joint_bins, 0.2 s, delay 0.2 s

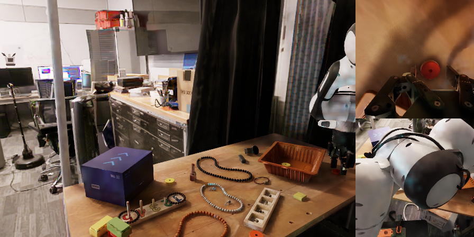R joints -42 34 -21 -104 18 134 -116, 311 -570 17, 0 0 -100, -69 73 0, 54. Camera 128 478 466, 70 -67 -25, -69 -72 -3

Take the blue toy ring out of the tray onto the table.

132 118 123 129 124 117 132 168
